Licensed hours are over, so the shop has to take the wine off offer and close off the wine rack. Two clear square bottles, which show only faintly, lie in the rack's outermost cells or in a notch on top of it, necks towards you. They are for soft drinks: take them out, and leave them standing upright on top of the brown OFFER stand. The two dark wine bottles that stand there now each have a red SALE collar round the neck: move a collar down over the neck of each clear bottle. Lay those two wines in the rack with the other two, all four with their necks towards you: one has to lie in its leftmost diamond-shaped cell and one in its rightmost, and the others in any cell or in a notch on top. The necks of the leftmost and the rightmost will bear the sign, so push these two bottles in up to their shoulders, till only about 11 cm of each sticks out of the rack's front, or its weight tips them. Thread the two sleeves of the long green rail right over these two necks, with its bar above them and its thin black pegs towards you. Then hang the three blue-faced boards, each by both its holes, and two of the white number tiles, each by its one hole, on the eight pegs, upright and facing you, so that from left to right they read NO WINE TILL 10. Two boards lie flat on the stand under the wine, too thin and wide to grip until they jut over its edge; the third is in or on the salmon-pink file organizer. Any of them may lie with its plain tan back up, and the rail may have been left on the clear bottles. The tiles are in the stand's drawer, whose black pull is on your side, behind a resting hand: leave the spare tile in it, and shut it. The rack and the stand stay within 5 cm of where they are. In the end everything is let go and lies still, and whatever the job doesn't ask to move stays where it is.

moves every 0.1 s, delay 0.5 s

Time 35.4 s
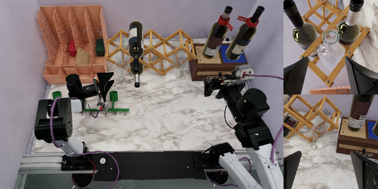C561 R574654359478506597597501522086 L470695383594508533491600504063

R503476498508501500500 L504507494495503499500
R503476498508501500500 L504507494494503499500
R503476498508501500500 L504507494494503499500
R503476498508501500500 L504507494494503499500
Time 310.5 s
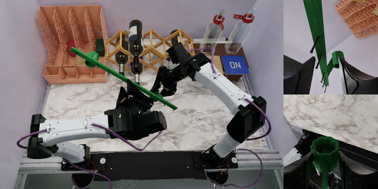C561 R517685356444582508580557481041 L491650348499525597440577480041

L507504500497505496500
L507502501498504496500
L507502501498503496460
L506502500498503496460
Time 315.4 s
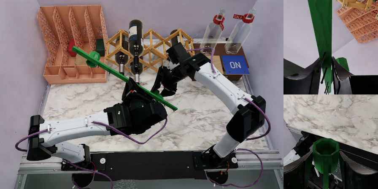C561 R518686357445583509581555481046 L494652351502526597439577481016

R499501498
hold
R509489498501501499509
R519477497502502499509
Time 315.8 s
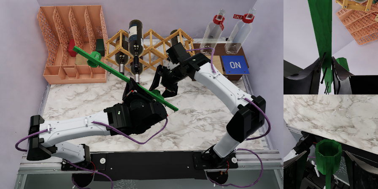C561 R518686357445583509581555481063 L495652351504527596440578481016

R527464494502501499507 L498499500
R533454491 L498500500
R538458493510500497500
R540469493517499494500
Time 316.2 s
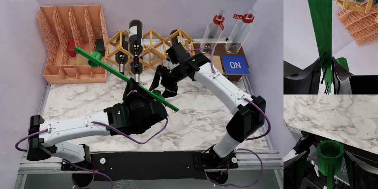C561 R517686357445583509581555481065 L495652351504527596440578481016

R545478493526500490500 L504504501498499498490
R550482497534502487500 L508506502496497495490
R554485502539504485506 L517516505491493489490
R553484508542505484506 L527524508486489483490
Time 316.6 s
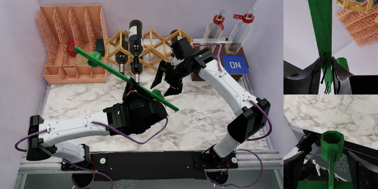C561 R523675358445583513580556481071 L495652351504527596441578481016

R551482514544505484506 L533535512481484478490
R550482517545506483500 L533543513477481474490
R550482518545506483500 L531546513475479472490
R549478519546506483500 L530547511475478470490
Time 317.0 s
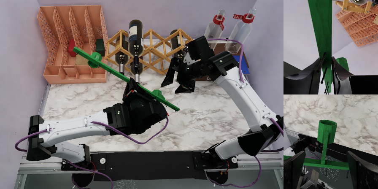C561 R535668353451580535584554496073 L496652351504529596444580479016

R535482518534504487505 L517535505481484478490
R521486518522504491505 L506523499487489487490
R509493517511503493500 L496512496493493494490
R505502516505503495500 L495503497496495497490
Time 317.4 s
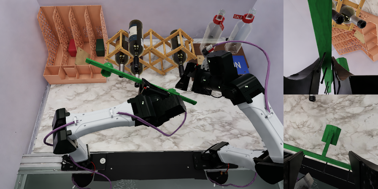C561 R549663353462564567590542512078 L509662356500545589467584457016

R505504512503503495500 L497502499498496499490
R505503509503502497500 L497501500499497500490
R505504508502502497500 L498500501
R505503508503502497500 L498501501
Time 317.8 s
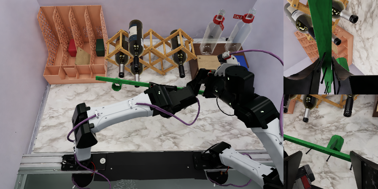C561 R557656354466545583593531521083 L514670358499558581488581442016

R504503507502502498500 L498501501
R505503507502502498500 L498501501
R505504507502502498500 L498501501
R505503507502502498500 L498501501
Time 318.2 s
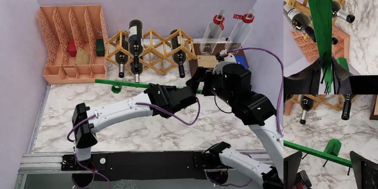C561 R556657356467546582593529521083 L514670357498559581489580441016

R504503507502502498500 L498501501
R504503507502502498500 L499501501
R504503507502502498500 L498501501
R504503507502502498500 L498501502
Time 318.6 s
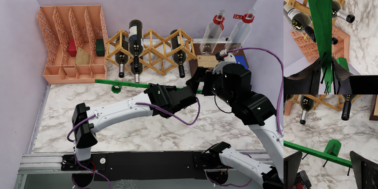C561 R556657356467546583594528521083 L514670357498559581490580441016

R504503507502502498500 L499501502
R504503506502502498500 L499500502
R503502504
R502500503
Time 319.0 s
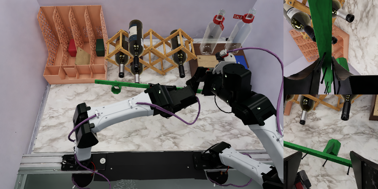C561 R556657356467546583594528521083 L514670357497559581490580441016

R502499502
hold
hold
hold
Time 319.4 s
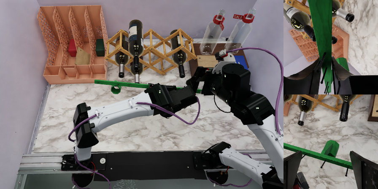C561 R557658357469546583594527521083 L514670357497559581490580441016

hold
hold
hold
hold
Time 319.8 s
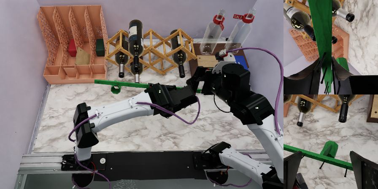C561 R557658357469545584594526520083 L514670357497559580490580441016

R504500501501501500500
R515497505506504499500
R531493510512508498500
R546487512519511496500
R557480511525513494500
R560475507528514490500
R558473503529513486500
R550473499526512483500
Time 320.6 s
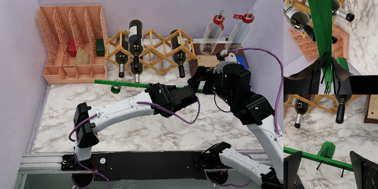C561 R562659359474543587596524516083 L514670357496559580490580441016

R539474496523509483500
R522479498516504486500
R507484500510499491500
R497488502506496495500
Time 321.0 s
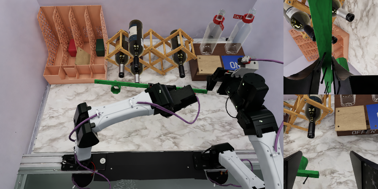C561 R584656361498522598599515499083 L514670357496559580490580441016

R494492502503496498500
R494496501501496499500
R495498501501497500500
R494499501501497500500
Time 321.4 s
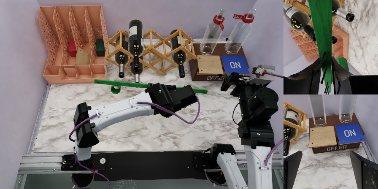C561 R596651359513503599599502487083 L514670357496559580490580441016

R495499501501497500500
R495499501500497500500
R495499500500497500500
R495498500500497500500
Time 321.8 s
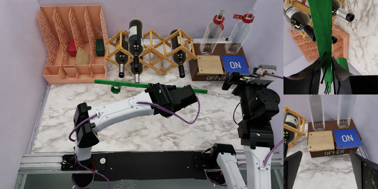C561 R596649359512501599599500488083 L514670357496559580490580441016

R495498500500497500500
R495498500500497500500
R494498500500497500500
R494498500500497500500
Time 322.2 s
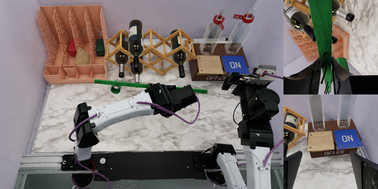C561 R596649359511501599599500489083 L514670357496559580490580441016

R495498500500497500500
R496498500
R496498500
R495498500
R495498500
R495498500
R495498500
R496499500
R496499500
R496499500
R496498500
R496498500
R496498500 L503503504498498498490
R496498500 L509510511495495494490
R496498500 L512514514493494492490
R496498500 L510516510493495494490
R496498500 L506515502493498497490
R496498500 L504510496494501498490
R496498500 L503507494495502498490
R497498500 L503506495496502498490
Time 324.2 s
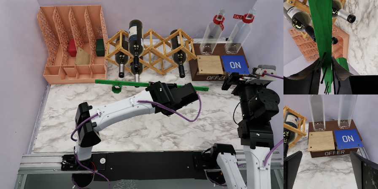C561 R596649359511501599599500489083 L515671362495560580497580440016

R498498500 L503505495496502498490
R499498500 L503505495496502498490
R499498500 L503505495496502498490
L503505495496501498490
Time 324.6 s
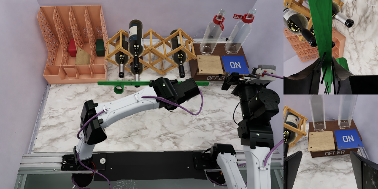C561 R595649359510501599599500490083 L516672362494561579499579438016

R499498500 L503505495496501498490
R499498500 L502504496497501499490
L502504496497501499490
R499498500 L502503497
L502503497
L502503497
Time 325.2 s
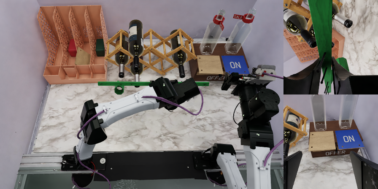C561 R595649359509501600600500491083 L516673362495562578499578437016

R499498500 L502503497
R499498500 L502503497
L502503497
L502503497
L502502497
L501501498
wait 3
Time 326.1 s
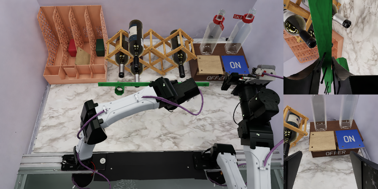C561 R595649359509501600600500491083 L516673362495563577500577437016

hold
L501498503501501499490
L500496507
L500496515
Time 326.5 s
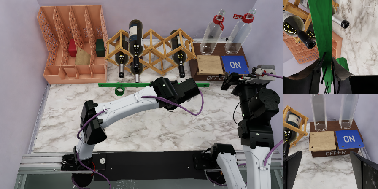C561 R595649360509501600600500491083 L516674361495564576500576436016

L500496522
L501496524502500499490
L504496523
L507500516
L508504510
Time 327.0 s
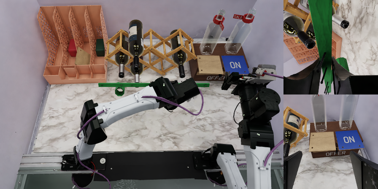C561 R595648359509500600600500491083 L516674362495565576499576435016

L506504507
L505503506
L504503506
L504503505
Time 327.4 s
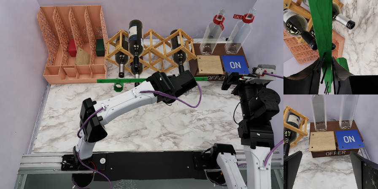C561 R595649359509501600600500491083 L515672368495564577501577436016

L503503505
L503503505
L503503505
L503503505
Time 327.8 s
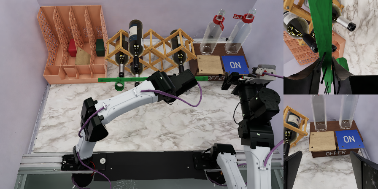C561 R595649359509501600600500491083 L516673368496564577501577436016

L503503505
L503503505
L503503505
L502504504
L501504502
L501504500
L500504500
L500504500
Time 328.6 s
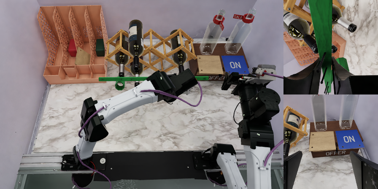C561 R595649359509501600600500491083 L516672369496563577501577437016

L500504500
L500504500
L500504500
L500504500
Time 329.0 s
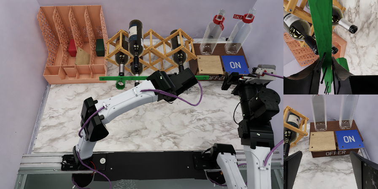C561 R595649359509501600600500491083 L517672369497563578501578437016

L499504500
L499504500
L499504500
L499504499
L499504499
L498507503498500502490
L498509507498500503490
L498509513498500503490
L498508517499499503490
L500505518
L501501517
L503496516
L503493514502501498490
L500491509503501497490
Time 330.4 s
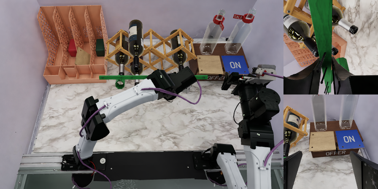C561 R595649359509501600600500491083 L516675372494564576499576435016

L495490506504500496490
L495494504504499495490
L495496502504499495490
L495495498508498495490
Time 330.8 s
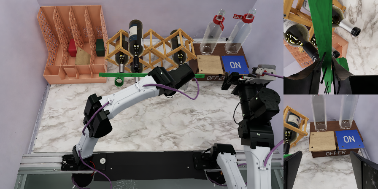C561 R595649359509501600600500491083 L515677377493566575497575434016

L497495496512498495490
L497495494516498496490
L498494493519498495490
L499493493521498494490
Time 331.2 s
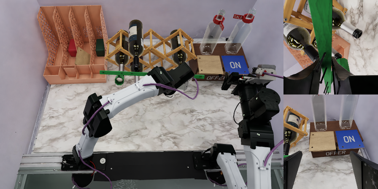C561 R595649359509501600600500491083 L515678378494565576495576435016

L499492494521497493490
L499492495521497492490
L499492496522497492490
L499493497522498492490
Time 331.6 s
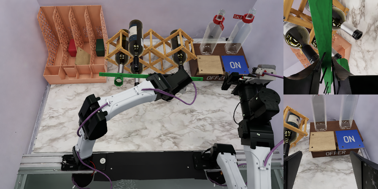C561 R595649359509501600600500491083 L515681376494557582493581442016

L499492498523498491490
L502492504522498490490
L506492510521498489490
L508488511516498488490
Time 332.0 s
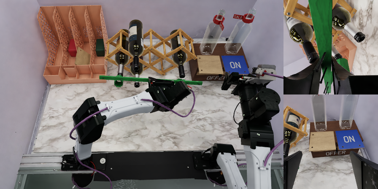C561 R595649359509501600600500491083 L515684374494542590491590457016

L508488510512499489490
L504491508508498490490
L500491505506498491490
L500492504505498491490
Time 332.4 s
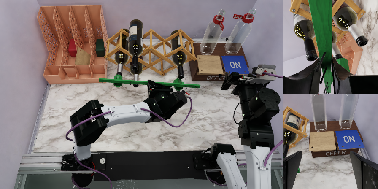C561 R595649359509501600600500491083 L514686373494525597490596474016

L500493503504498492490
L500495502503499492490
L500495502503499493490
L500495502503499493490
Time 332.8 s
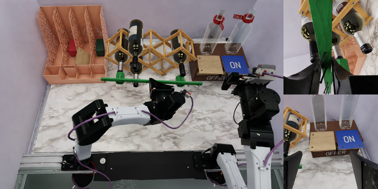C561 R595649359509501600600500491083 L516685375495518598493598481016

L500495502503499493490
L500496502503499493490
L500496502502499493490
L500496502502499493490
